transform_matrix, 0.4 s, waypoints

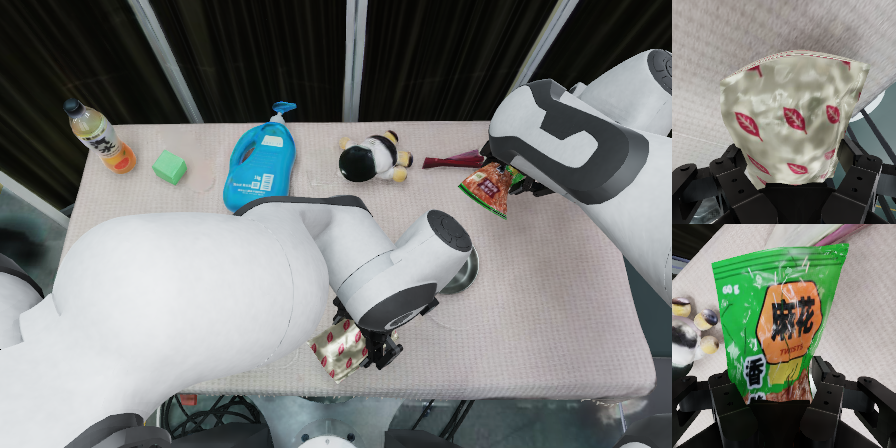R 548 -297 172, 13 18 -97, -53 -82 -22, 55. L 264 -42 63, -33 33 -88, -80 -59 8, 76. Camera 181 -10 849, 36 1 -93, 4 -100 1
right matrix: 0.838 -0.529 0.131 0.548 -0.545 -0.819 0.180 -0.297 0.012 -0.223 -0.975 0.172; gripper: 0.055
left matrix: 0.494 -0.803 -0.333 0.264 -0.738 -0.590 0.327 -0.042 -0.459 0.084 -0.885 0.063; gripper: 0.076

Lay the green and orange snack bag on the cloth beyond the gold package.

right matrix: 0.837 -0.531 0.136 0.548 -0.548 -0.814 0.193 -0.294 0.009 -0.236 -0.972 0.172
left matrix: 0.500 -0.809 -0.310 0.268 -0.731 -0.586 0.349 -0.040 -0.464 0.052 -0.884 0.043; gripper: 0.066
